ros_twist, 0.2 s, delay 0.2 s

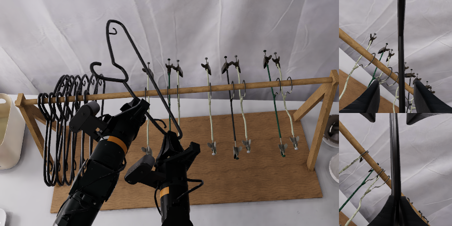R 377 84 419, 98 15 -9, 17 -62 77, 4. L 419 170 469, 93 -7 -37, 24 -64 73, 36. Camera 10 -1 1075, 55 12 -83, 10 -99 -8

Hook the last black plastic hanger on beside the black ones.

right_twist: {linear: {x: 0.000, y: 0.000, z: 0.000}, angular: {x: 0.00, y: 0.00, z: 0.00}}
right_gripper: {position: 0.000}
left_twist: {linear: {x: 0.028, y: -0.006, z: -0.010}, angular: {x: -0.01, y: 0.01, z: -0.02}}
left_gripper: {position: 0.036}
